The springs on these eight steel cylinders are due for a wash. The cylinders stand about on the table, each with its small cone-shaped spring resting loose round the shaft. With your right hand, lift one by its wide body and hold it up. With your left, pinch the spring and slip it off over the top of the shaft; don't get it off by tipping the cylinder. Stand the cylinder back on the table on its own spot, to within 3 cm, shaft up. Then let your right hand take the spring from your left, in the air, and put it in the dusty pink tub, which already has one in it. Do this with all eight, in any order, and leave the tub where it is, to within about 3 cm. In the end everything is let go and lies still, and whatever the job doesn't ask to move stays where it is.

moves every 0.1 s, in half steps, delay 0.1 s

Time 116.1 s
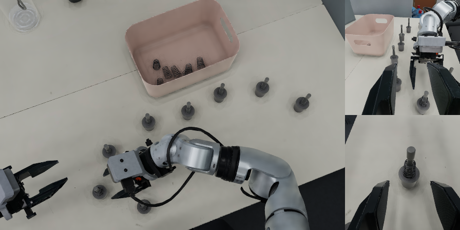C572 R462727281424556467461501592048e541694282 L449690285584517551552498415033e429680217

R474552489
R481544494
R491530497
R496522494
R499516496501500498464
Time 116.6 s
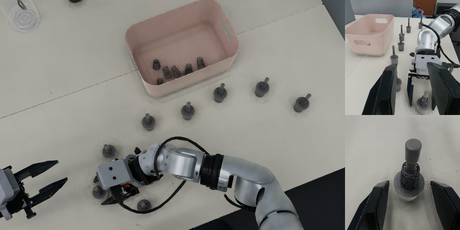C572 R458734280424556468462501592048e536697279 L449690285584517551552498415033e429680217

R500512494501498498464
R502510494501498498477
R503508497499500497487
R504496499499500497487
R506486502499502497487
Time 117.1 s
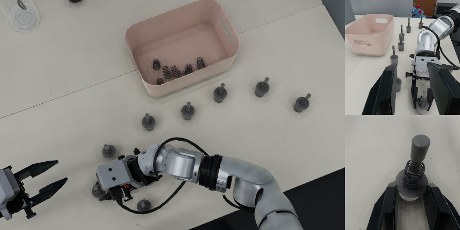C572 R457734280424556467461501592025e537697280 L449690285584517551552498415033e429681218

R516466514501506498490 L515506505500504500500
R525448527499512502490 L528512511500508500500
R539432541499518502490 L558528524500514500500
R550426551497524503490 L576540530497520501500
R562426548497526503490 L588546532497522501500e511530548
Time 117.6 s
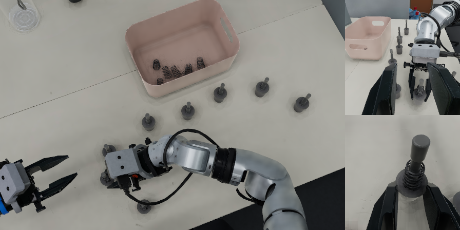C572 R465725288422558478473500596025e544694282 L457693289588515545546499411033e430683222

R565430539496526505490 L588546532497520503500
R557438530497522503490 L580542527497516503500
R548446527497518503490 L569532521497514503500
R533460520497512503490 L550522515497508503500
R525472515499510502490 L539516509
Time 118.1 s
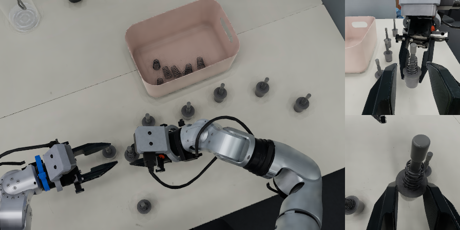C572 R478713297419557491489501599025e555690283 L472699295592517536537498407033e433689230

R513486506 L524510504
R505494504 L515504501
L509500499
L509500499
L509500499
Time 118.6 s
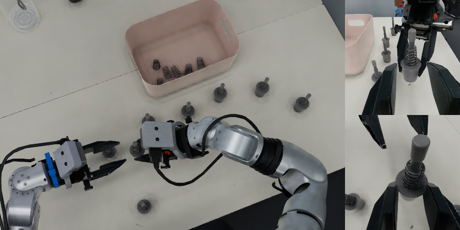C572 R479711297418557492491501600025e557689283 L474701296592518536537497407033e434690231

L507500498
L505500497
L504500499
hold
hold
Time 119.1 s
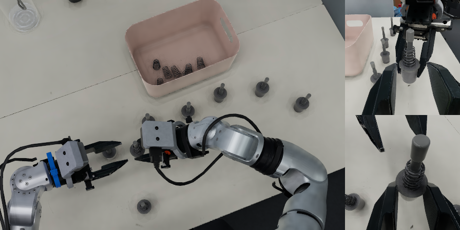C572 R479711297418557492492501600025e557689283 L475701295592518535536498407033e434690232

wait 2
L513508504501500496500
L526516511502500494500
L529518514
L525520515501498498500
L518512510
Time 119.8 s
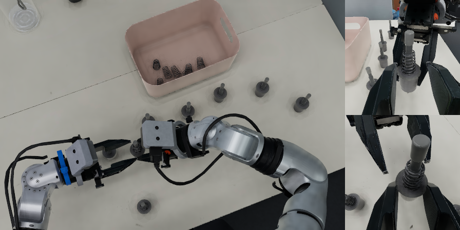C572 R479711298418557493492501600025e557689283 L481703297593515534535498406033e436692234

L512508508
L507504504500500500476
L505504504500500500476
L501504503500500500487
L499502502500500500492
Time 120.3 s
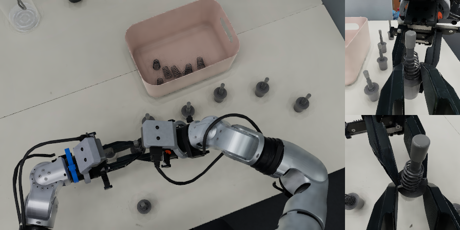C572 R479711298418557493492501600025e557689283 L483704298593514534535498406017e437693235

L499492502500500500493
L499480502498498499493
L500460500
L500442500
L500434500
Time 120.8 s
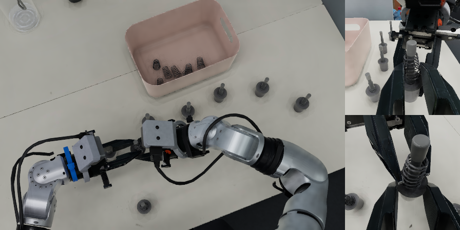C572 R479711298418557493492501600025e557689283 L482699299593515535535498407017e436691235

L500434500
L500446500
L500458500
R492508493500496500490 L485472495
R482516485500492500490 L470480490
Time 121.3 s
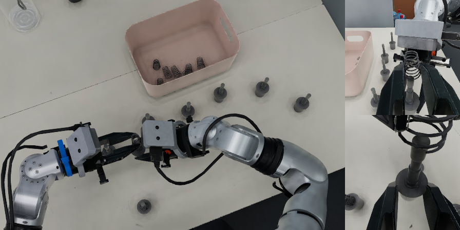C572 R479711297418556492491501600025e556690283 L482689299593515535536497407017e433686235

R463532477500486500490 L443480481503498497490
R452546473503482499490 L422480476502494494490
R437558460505474497490 L413476477504484493490
R434568452506472496490 L416474480508476490490
R441568449505474497490 L432474488510474489490
